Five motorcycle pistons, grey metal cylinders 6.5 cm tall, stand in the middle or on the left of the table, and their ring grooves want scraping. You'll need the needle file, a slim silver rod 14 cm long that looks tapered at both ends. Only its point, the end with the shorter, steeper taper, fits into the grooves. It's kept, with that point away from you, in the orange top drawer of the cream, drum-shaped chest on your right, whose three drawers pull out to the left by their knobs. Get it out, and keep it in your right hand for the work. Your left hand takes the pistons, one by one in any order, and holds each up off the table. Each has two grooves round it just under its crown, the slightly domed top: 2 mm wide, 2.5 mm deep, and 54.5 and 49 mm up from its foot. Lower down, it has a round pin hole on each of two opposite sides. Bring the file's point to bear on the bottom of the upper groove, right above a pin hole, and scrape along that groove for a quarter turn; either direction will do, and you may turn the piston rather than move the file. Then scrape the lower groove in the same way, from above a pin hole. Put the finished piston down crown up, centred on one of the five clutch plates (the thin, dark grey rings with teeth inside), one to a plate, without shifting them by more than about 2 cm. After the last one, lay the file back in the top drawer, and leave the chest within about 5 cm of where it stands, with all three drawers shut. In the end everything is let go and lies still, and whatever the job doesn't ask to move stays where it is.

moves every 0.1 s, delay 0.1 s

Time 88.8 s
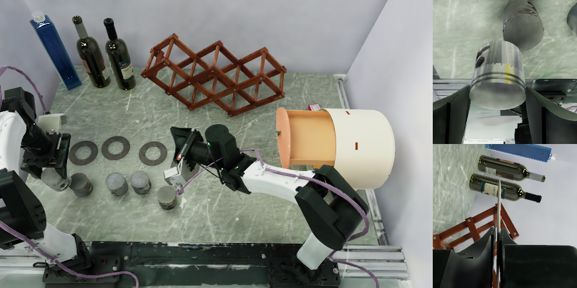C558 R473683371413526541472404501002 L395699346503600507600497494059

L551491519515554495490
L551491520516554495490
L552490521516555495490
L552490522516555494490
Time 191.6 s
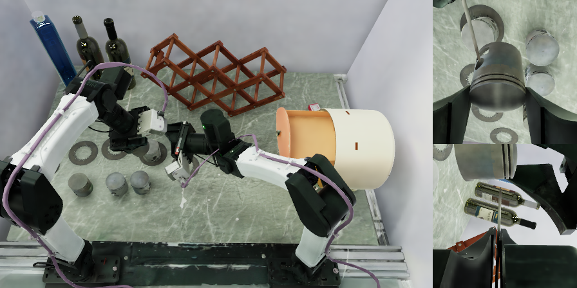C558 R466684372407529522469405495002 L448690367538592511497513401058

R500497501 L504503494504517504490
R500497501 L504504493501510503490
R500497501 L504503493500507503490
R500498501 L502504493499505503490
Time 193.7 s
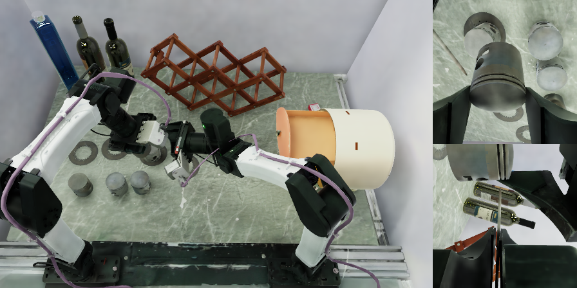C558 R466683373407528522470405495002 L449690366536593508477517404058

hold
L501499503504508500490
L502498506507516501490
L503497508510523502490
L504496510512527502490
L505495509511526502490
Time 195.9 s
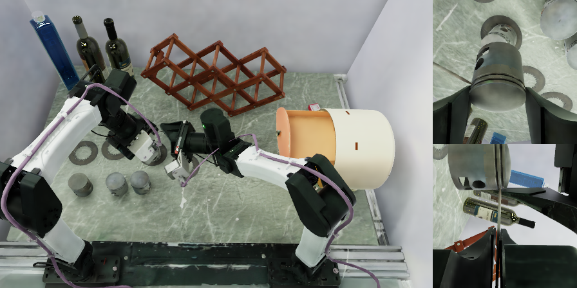C558 R466683373407528522470405495002 L450690369534594507438528427058

L504496502
L503496503
L503496503
L503497503
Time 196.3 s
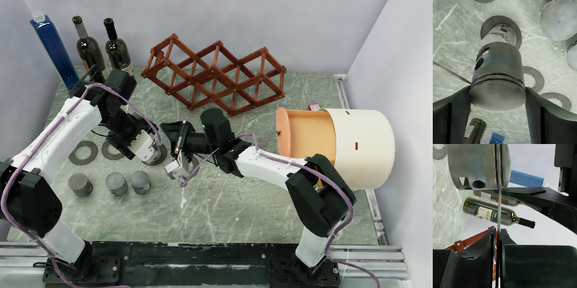C558 R466683373407528522470405495002 L450690369534594507439528426058

L503497503
L503497502
L503497502
L502497502
L502497501
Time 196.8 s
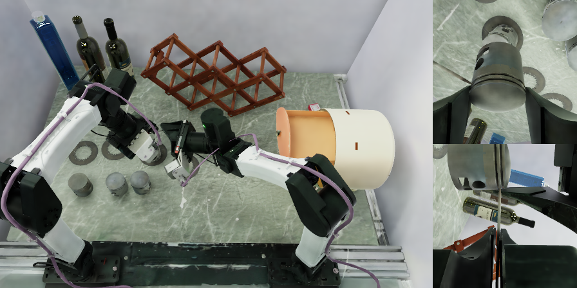C558 R466683373407528523470405495002 L450690369535593508439529426058

L502497501
L502497501
L502498501
L502498501
L502498501
L502498501
L502498501
L502498501
L502498501
L501497501
L500496501
L500495500
R500502498 L500495500
R500503498 L499497499
R499504497 L499499498
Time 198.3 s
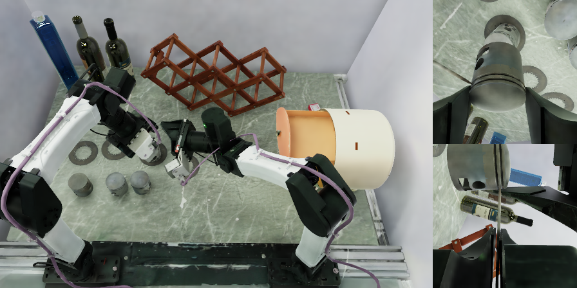C558 R466682374407527523471404494002 L450689370535593509440530426058

R500505498 L499500498
R500505498 L499500498
R500505498 L499500498
R500505498 L499500498
R499505498 L499500498
R500505498 L499500498
R500504498
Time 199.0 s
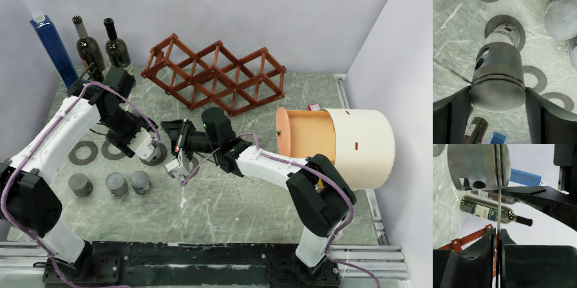C558 R466682374407527523471405494002 L450689369536593508440530426058

R499504498
R500502499 L498501499
R500502500 L498501499
R500502500 L498501499
R500502500 L498501499
R500502500 L498501499
R500502499 L498501499
R500502500 L498501499
R500502500 L498501499
L498501499
R500502500 L498501500
R500502500 L500502500499496501490
L501504501497493500490
L501503501493484499490
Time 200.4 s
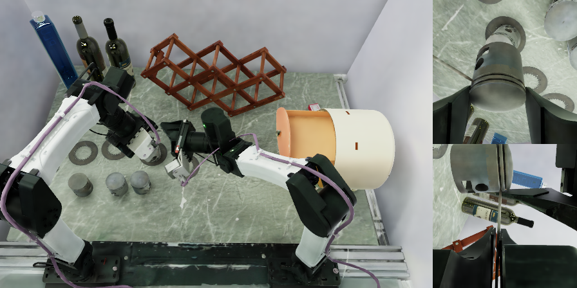C558 R466682373407528522471405495002 L450689369536593508440530426058

L502503501490475498490
L501501502486464497490
L501499504483455497490
R501502502 L501500507480450496490
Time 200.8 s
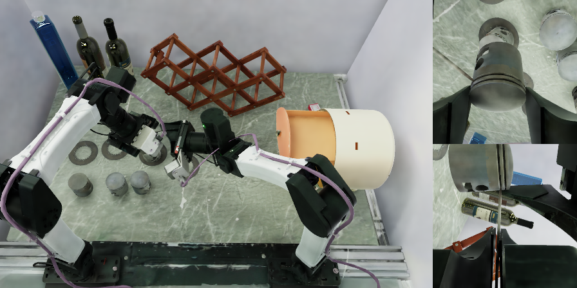C558 R466682373406527522471405494002 L451688368537593508456525414058

R502504501 L501502508479447496490
R502506500 L501506510479446496490
R502506500 L500508511479445497490
R502506499 L498508512479444497490
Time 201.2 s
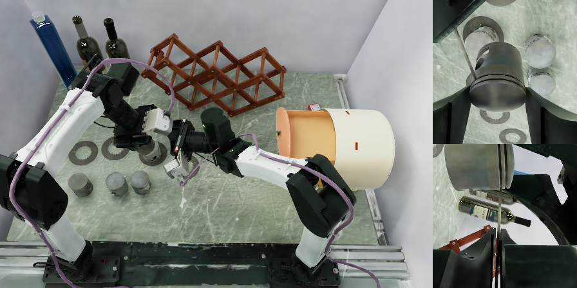C558 R466681373406527523471404493002 L452687367538592507498508400058

R501505499 L497508513479444498490
R501504499 L494506513480444498490
R501503499 L492504514480444498490
R501502499 L490504515480444499490
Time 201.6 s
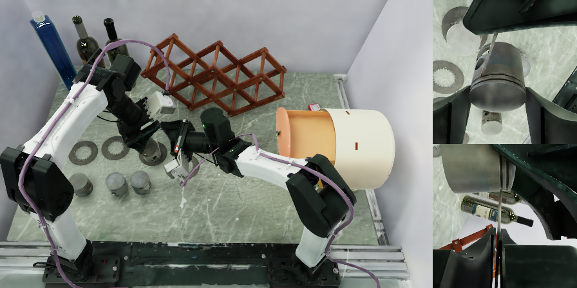C558 R466682373407528523470405494002 L454687366540592505542487410058

R501503499 L489505516480444500490
R501503499 L488508516482449501490
R501503499 L488511517484453502490
R501503500 L488510517487462503490
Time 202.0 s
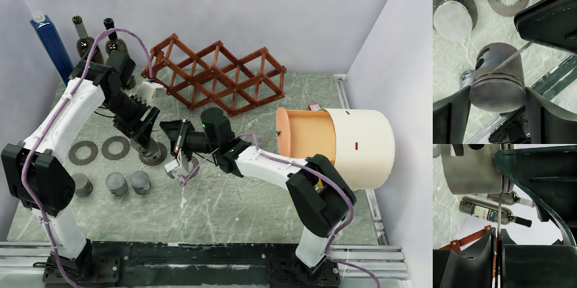C558 R466681373406527523471404494002 L454686366541591506575470440058

R501503500 L488510517490470504490
R501503500 L488511518494478504490
R501503500 L487511518497484505490
R501502501 L487510518498488505490
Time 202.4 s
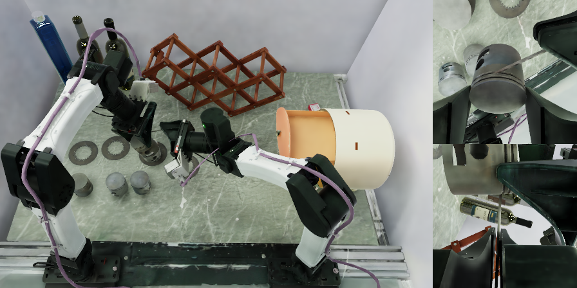C558 R466682373406527522471404494002 L454686366541591506585464460058

R501502500 L487511518499490505490
R501502501 L487511518499491506490
L488510517500493506490
L491507514501495505490
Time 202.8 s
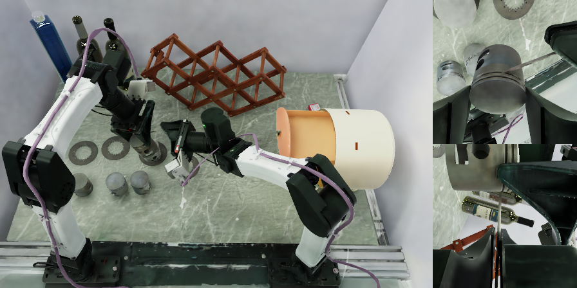C558 R467682373407528523470405495002 L453687368539592506588465467058

R498499498 L496503508502498503490
R498497499
R499497500 L504498494
R499497501 L504498491497502499490
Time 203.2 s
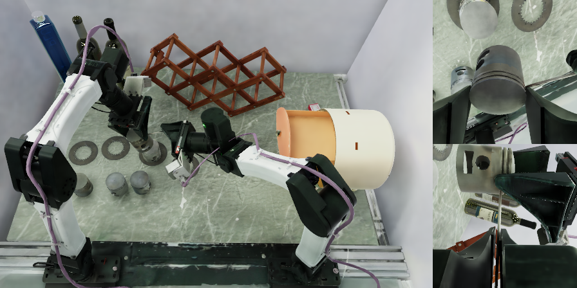C558 R466683373407529521469405496002 L450689373534593511591470470058

R499497501 L504498491497502499490
R499497501 L503499492497502499490
R499498501 L503499492497501499490
R499498501 L503499492497501499490
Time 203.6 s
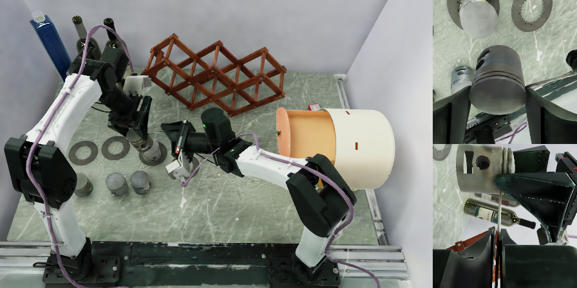C558 R466683373407529521470405495002 L450689373534593511591470470058

R500498502 L502499493498501499490
R500498502 L503499494
R501498503 L503499495
R501498503 L503499495
R501498503 L496501495
R501498503 L489503494
R500498502 L484505494
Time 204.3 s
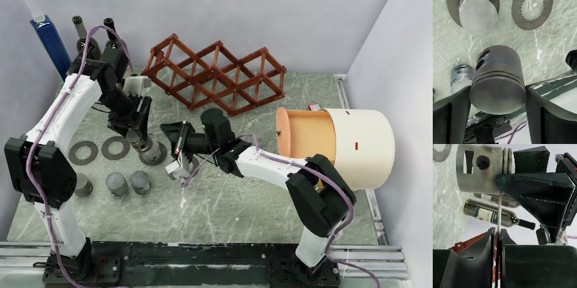C558 R466683372406528521470405495002 L449689373534593510591470470058

R500498502 L480507493
R501496503 L481504495
R502494503 L485502496
R501490503503500502499 L490501497
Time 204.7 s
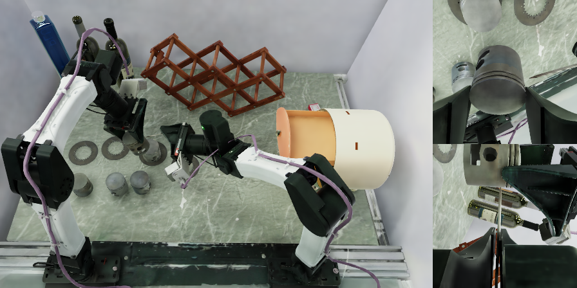C558 R466685372407530521468405497002 L446690371536593509590468471058

R500488503503500503499 L493503497
R500488502503500502499 L493505497
R499488501503500502499 L493505497
R498488501503499502499 L493504498
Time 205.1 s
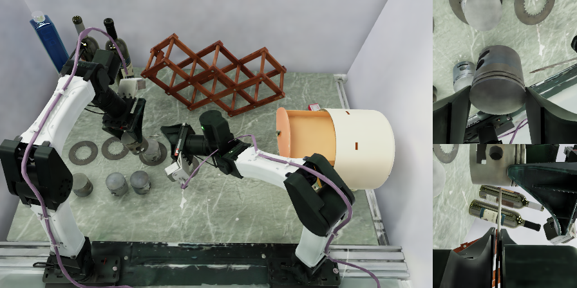C558 R466686372407531521468405497002 L446690371537593509590468470058

R499489501503500502499 L495502500
R499489501503500502499 L496500502
R498489501503499502499 L498500502
R499490501503500502499 L498501502
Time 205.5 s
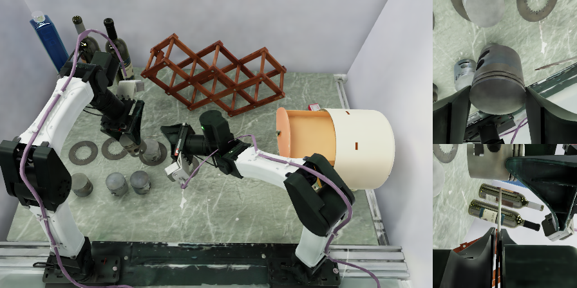C558 R466685372407530521468405497002 L445690370536593508590468469058

R499491501 L498501502
R499491500 L498501501
R500493500 L498501501
R500494501
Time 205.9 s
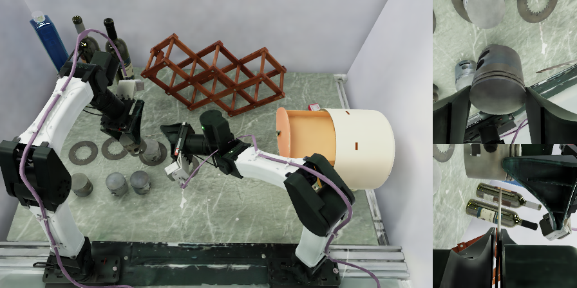C558 R466685372407529522469405495002 L445690371536593509590468469058

R500495500
R500498501
R499499500
hold
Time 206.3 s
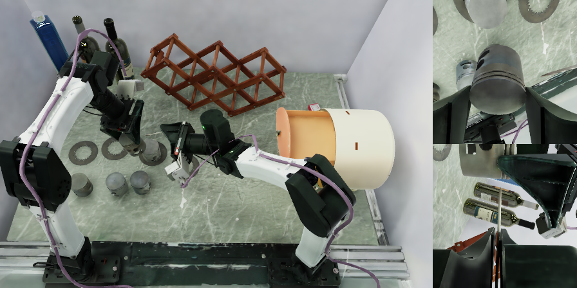C558 R466683372407528522470405494002 L444690371535593509590469469058

hold
L505498501
L510496503500501500490
L499501500
L487505498
L478511502498500502490
L472513506498499505490
R510500498497500500499 L467513523497498512490
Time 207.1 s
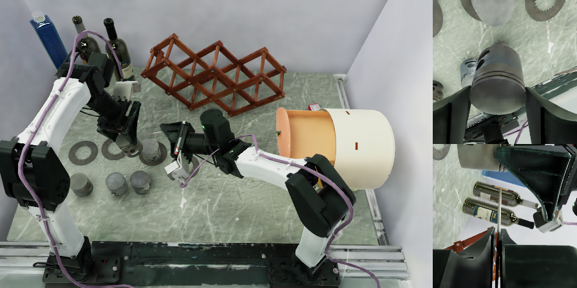C558 R466683372407528522470405494002 L441692371534593509590470470058

R520500496495501501499 L465517536495498519490
R526501493494501501499 L462522547493497524490
R530508490492501500499 L459528546491496526490
R522520489490499499499 L463534530490496523490
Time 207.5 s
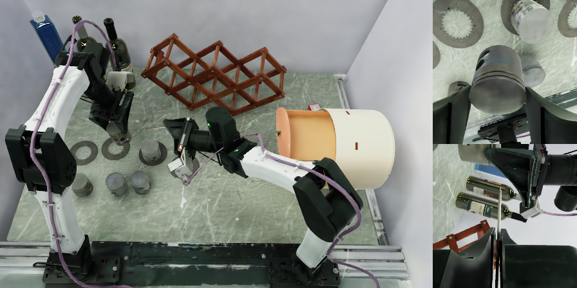C558 R470677373406525525473404492002 L431695384520597511595484473058

R512526490490498498499 L468536517490497519490
R506528491490498497499 L478546503490498513490
R505527492491498497499 L486554500491499509490
R505526493491498497499 L492554498493499506490
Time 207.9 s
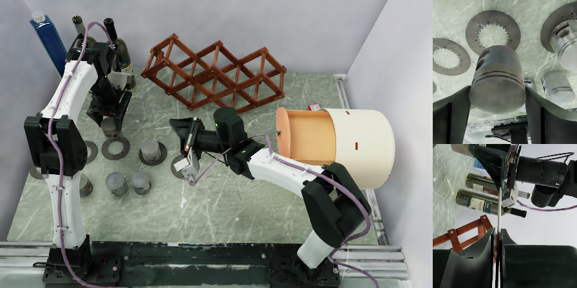C558 R473676372406524525474404493002 L424705391504600505597497476058

R505526493491498497499 L495552500494500504490
R504523494492499497499 L496537503496500503490
R503517496495499498499 L497524504498500503490
R501511498497500498499 L497515502498500503490
